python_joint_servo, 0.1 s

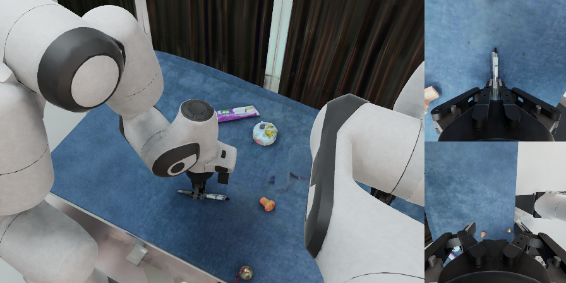R joints 0 -42 1 -153 0 111 46, 328 -246 323, 0 0 -100, -100 1 0, 85. L joints -5 13 -10 -157 12 170 1, 368 133 22, 0 0 -100, -96 -29 0, 10. Camera -125 -158 986, 54 28 -79, 46 -89 0
right.servo_j([-0.003, -0.725, 0.012, -2.669, 0.007, 1.946, 0.803])
right.gripper.move(0.085)
left.servo_j([-0.087, 0.227, -0.170, -2.741, 0.217, 2.961, 0.025])
left.gripper.move(0.010)

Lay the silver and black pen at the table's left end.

left.servo_j([-0.085, 0.227, -0.172, -2.741, 0.214, 2.960, 0.030])
left.gripper.move(0.000)
